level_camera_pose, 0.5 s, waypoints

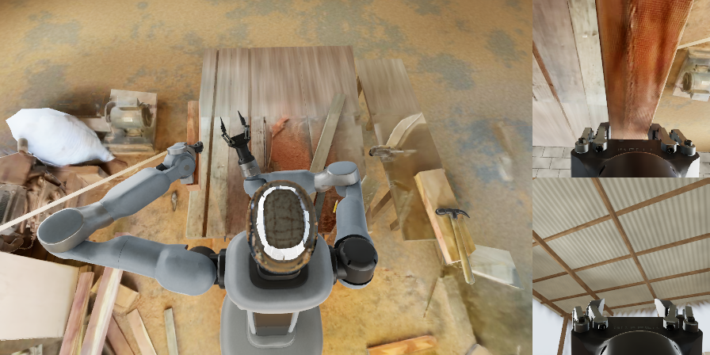R -136 859 742, -34 -62 71, 90 1 43, 69. L -297 984 704, -8 65 76, -99 0 -10, 48. Camera 1205, 0 88 48, 100 -1 0
R466715436466438571590501543069 L426746426492565576401500490048

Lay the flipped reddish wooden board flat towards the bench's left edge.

R466715436467438571590501543070 L423776424497566575400500496004
